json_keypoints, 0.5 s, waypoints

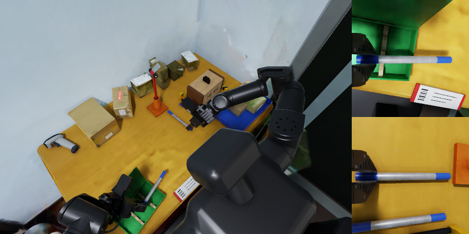R 403 -281 20, 34 2 -94, 6 -100 0, 16. L 243 186 69, -10 -38 -92, -94 -27 22, 16. Camera 21 188 1002, 41 -38 -83, -68 -73 0
{"right": {"points": [362.4, -282.9, 133.0, 402.3, -263.0, 20.1, 404.5, -298.9, 20.3]}, "left": {"points": [255.8, 231.3, 178.9, 226.6, 180.8, 72.4, 260.3, 190.6, 64.6]}}

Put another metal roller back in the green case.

{"right": {"points": [362.3, -282.9, 133.0, 402.7, -270.9, 20.2, 403.9, -290.9, 20.3]}, "left": {"points": [238.0, 300.9, 176.2, 209.7, 252.8, 69.5, 228.7, 256.8, 64.5]}}
